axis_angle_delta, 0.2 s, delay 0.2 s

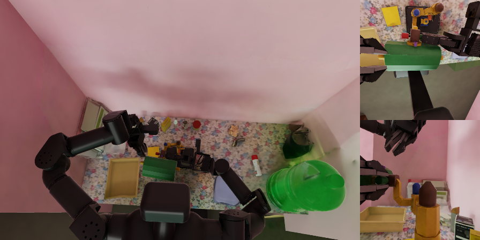R 349 29 239, 14 99 0, 3 -1 -100, 17. L 333 155 347, -45 -28 -85, -89 9 44, 23. Camera 65 -43 1399, 40 2 -92, 6 -100 1

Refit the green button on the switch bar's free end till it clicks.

right position: 1.6 2.0 0.0; rotation: 0.00 0.04 -1.00 13.1; gripper: 0.0
left position: 0.0 0.0 0.0; rotation: -0.07 0.04 1.00 0.1; gripper: 2.3
